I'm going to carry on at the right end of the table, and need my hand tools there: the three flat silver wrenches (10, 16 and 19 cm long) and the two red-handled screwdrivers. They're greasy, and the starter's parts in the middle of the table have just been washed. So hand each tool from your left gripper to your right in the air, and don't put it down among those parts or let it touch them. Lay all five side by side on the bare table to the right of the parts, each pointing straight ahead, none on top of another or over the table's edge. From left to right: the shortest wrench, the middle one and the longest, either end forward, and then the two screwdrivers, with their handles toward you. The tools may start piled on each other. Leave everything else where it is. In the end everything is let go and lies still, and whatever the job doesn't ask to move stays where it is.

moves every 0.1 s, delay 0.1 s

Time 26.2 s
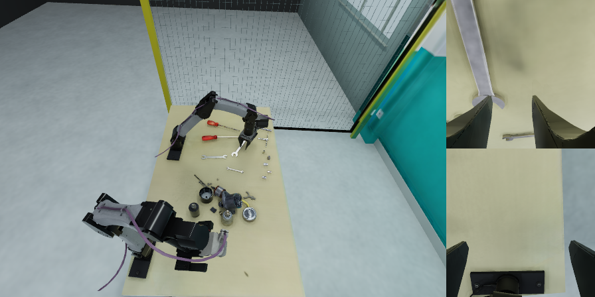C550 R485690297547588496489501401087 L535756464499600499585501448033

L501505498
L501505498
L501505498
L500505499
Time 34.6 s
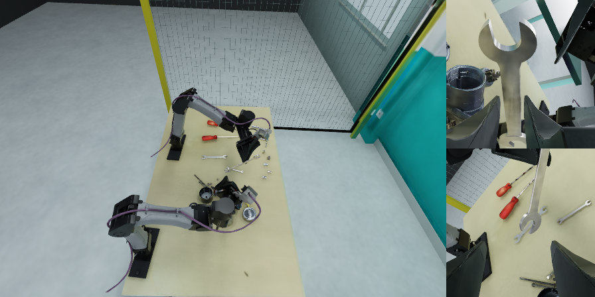C550 R512695370531505595568569474055 L529703396521512403449416479020

R464513532504478506500 L431468478491528483490
R477509525502486505500 L449474484494520488490
R486506519501492505500 L463478487496514492490
R493504510501496503500 L475479493497509494490
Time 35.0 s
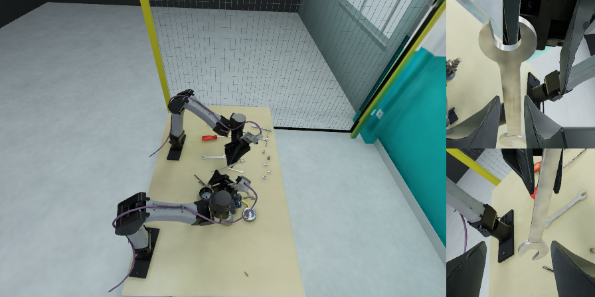C550 R502698381511501599570571492055 L512698388497502400435424500020

R496503505500498502500 L481479496497506495490
R497504502 L485479498498505495490
R497504502 L486480499498504496490
R498503502 L486479499498504496490
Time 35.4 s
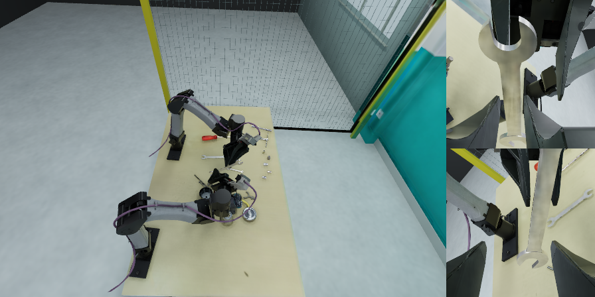C550 R502698382510501599569572492055 L511698387495502400435424501020

R498503502 L486479499497504495490
R498503502 L488480499498503495490
R498503501 L492486500498502497490
R499502500 L497492500
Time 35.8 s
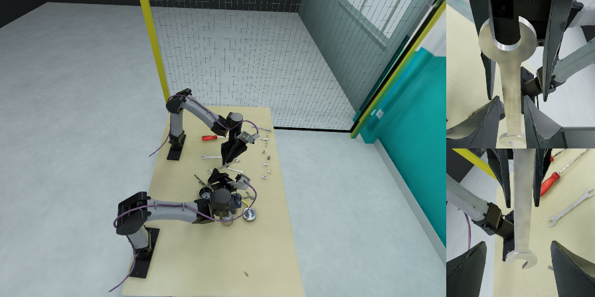C550 R501698382510501600569572493055 L508694387492500400432427505020

R499502500 L501497499
L501499499
L502499499
L502499499
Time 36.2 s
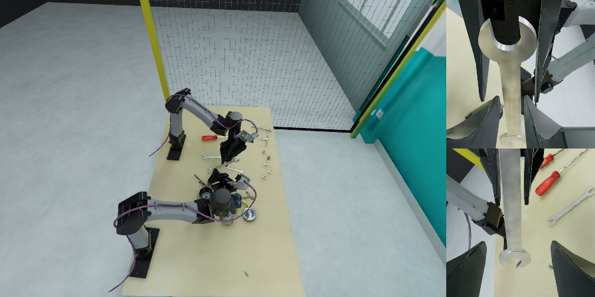C550 R501698382510501600568572493055 L507693387492500400432427506020

L502499499
hold
hold
hold
hold
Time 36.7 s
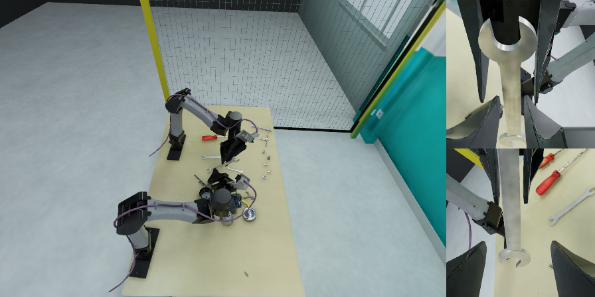C550 R501698382509501600568573493055 L507693387492500400432427506020

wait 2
L501502500
L501502500
L501502500
L501502500
L501502500
R500499505 L501502500
R500499510
R501498509
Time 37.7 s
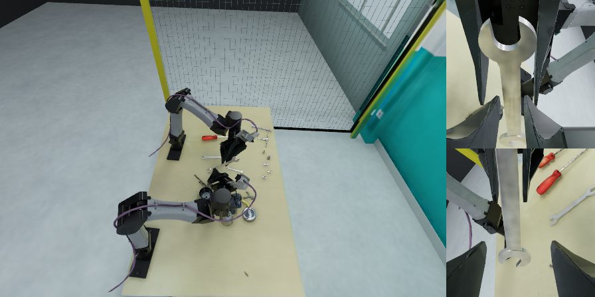C550 R501699383508501600568573493055 L507693387492500400431428506020

R504498509
R506496508
R507495509500503498500
R508493509500503498500
